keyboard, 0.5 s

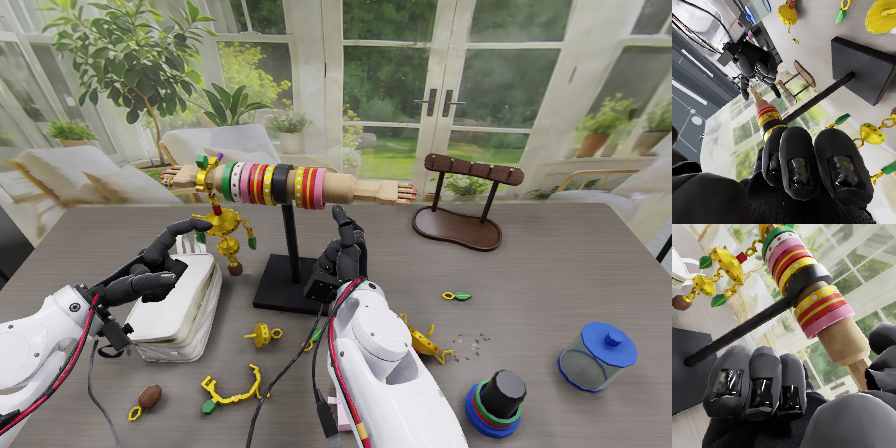R -27 431 461, -47 -56 69, -9 -74 -66, 87, tips -57 -98 207, -44 -208 204, -10 -117 108, 4 -115 106, 15 -113 96. L -214 433 352, 99 -4 -13, 13 8 99, 93, tips -66 102 194, -46 217 193, -8 129 111, 4 125 96, 20 119 86. Camera 690, -1 68 73, 100 1 0

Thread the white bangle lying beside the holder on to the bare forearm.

R> d3 f7 s8 q1 l4 z2
